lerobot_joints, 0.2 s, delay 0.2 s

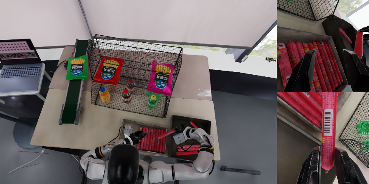R joints -37 -104 56 19 15 -64 40, 237 -262 117, 31 49 -82, 75 41 52, 16. L joints -19 32 -49 -38 -83 12 35, 218 -72 97, 56 -78 -29, -40 -56 73, 38. Camera -10 -43 1113, 44 1 -90, 5 -100 1
{"right_j1.pos": -36.8, "right_j2.pos": -103.8, "right_j3.pos": 56.1, "right_j4.pos": 19.2, "right_j5.pos": 15.2, "right_j6.pos": -63.8, "right_j7.pos": 40.4, "right_grip.pos": 20, "left_j1.pos": -18.5, "left_j2.pos": 31.8, "left_j3.pos": -49.3, "left_j4.pos": -37.8, "left_j5.pos": -83.3, "left_j6.pos": 12.4, "left_j7.pos": 34.5, "left_grip.pos": 46}

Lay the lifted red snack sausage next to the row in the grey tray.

{"right_j1.pos": -44.2, "right_j2.pos": -95.3, "right_j3.pos": 48.9, "right_j4.pos": 13.8, "right_j5.pos": 0.5, "right_j6.pos": -65.0, "right_j7.pos": 40.1, "right_grip.pos": 0, "left_j1.pos": -16.5, "left_j2.pos": 28.3, "left_j3.pos": -51.9, "left_j4.pos": -31.9, "left_j5.pos": -76.9, "left_j6.pos": 9.0, "left_j7.pos": 23.0, "left_grip.pos": 46}
